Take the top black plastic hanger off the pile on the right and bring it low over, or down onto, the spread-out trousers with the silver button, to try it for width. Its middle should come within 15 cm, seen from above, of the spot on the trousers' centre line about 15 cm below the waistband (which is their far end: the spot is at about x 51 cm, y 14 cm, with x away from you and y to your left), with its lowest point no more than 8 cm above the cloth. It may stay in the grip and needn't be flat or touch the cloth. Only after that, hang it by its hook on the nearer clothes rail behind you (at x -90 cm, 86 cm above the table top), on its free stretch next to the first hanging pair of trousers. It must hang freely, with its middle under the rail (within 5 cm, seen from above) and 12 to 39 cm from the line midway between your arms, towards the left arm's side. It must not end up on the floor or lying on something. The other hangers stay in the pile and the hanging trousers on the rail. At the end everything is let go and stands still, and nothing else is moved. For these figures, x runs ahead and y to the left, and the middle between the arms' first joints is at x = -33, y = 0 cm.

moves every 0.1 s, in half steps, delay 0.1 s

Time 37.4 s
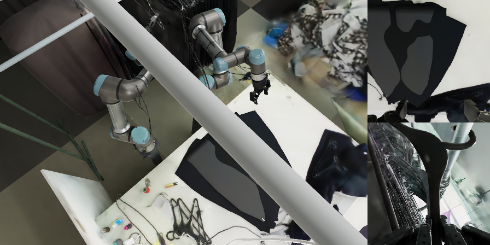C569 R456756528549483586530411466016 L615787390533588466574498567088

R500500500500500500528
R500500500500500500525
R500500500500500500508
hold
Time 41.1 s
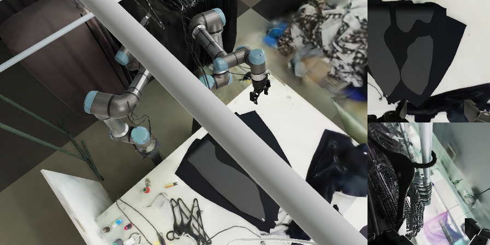C569 R447741508549483586529411466088 L615787390533588466574498567088

hold
hold
hold
hold
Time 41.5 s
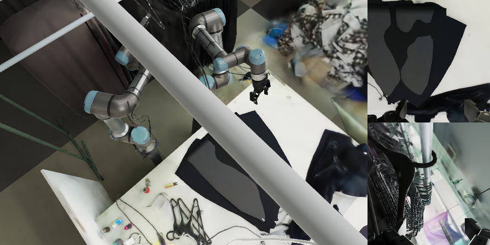C569 R447741508549483586529411466088 L615787390533588466574498567088

done
